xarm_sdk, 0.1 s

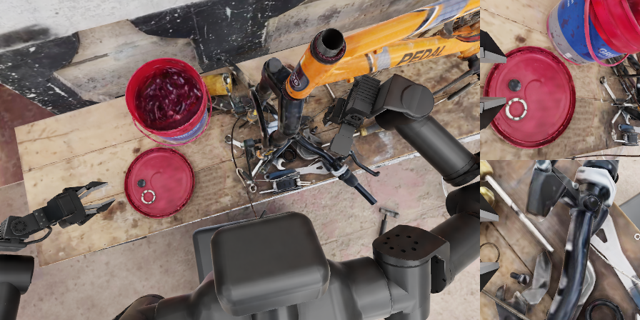R 368 -301 54, 0 0 -100, 54 84 0, 43. L 283 360 124, 29 -66 -69, -95 -24 -17, 37. Camera 165 24 969, 16 -3 -99, -19 -98 0
right.set_servo_cartesian([367.7, -301.0, 54.1, 179.9, -0.4, 147.3])
right.set_gripper_position(346)
left.set_servo_cartesian([283.5, 359.9, 123.7, -166.3, -44.6, -85.4])
left.set_gripper_position(296)

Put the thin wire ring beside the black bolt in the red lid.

right.set_servo_cartesian([376.1, -298.3, 54.2, 180.1, -0.3, 139.4])
right.set_gripper_position(345)
left.set_servo_cartesian([283.6, 359.9, 123.6, -166.2, -44.6, -85.4])
left.set_gripper_position(308)
